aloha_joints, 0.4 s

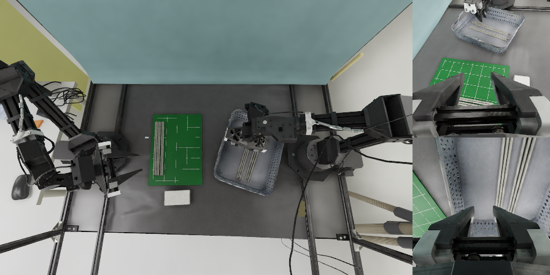R joints -1 -1 26 -1 65 103, 24 -140 129, -1 3 -100, -27 -96 -2, 29. L joints -60 -37 47 64 78 -86, -74 210 270, 31 -83 -47, -95 -28 -12, 39. Camera -141 -5 809, 27 1 -96, 2 -100 0
[-1.048, -0.654, 0.813, 1.118, 1.353, -1.499, 0.60, -0.017, -0.017, 0.460, -0.021, 1.129, 1.790, 0.44]

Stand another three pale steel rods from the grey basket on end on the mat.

[-1.048, -0.654, 0.813, 1.118, 1.353, -1.499, 0.62, -0.039, -0.028, 0.656, -0.024, 0.989, 1.806, 0.45]
